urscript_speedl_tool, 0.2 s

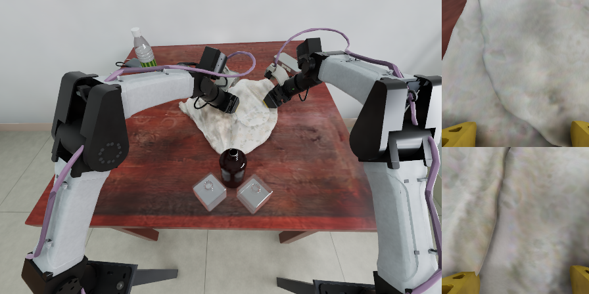R 171 448 534, -49 76 42, 64 0 77, 56. L 2 440 503, 36 77 52, 82 1 -57, 56. Camera 502, -3 82 57, 100 4 0

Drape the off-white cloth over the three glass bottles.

speedl(in_tool([0.000, 0.000, 0.000, 0.00, 0.00, 0.00]), a=5) # right
rq_move(116) # right
speedl(in_tool([0.003, 0.002, -0.001, 0.00, 0.00, 0.00]), a=5) # left
rq_move(117) # left
